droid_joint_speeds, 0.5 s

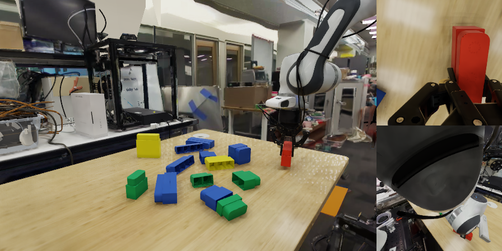R joints -50 42 22 -120 -34 156 -120, 496 -237 45, -1 1 -100, -89 -46 0, 32. Camera 106 499 316, 79 -58 -21, -59 -81 -1

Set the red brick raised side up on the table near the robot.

[0.03, 0.05, -0.03, 0.02, -0.02, 0.03, 0.01, 1.00]
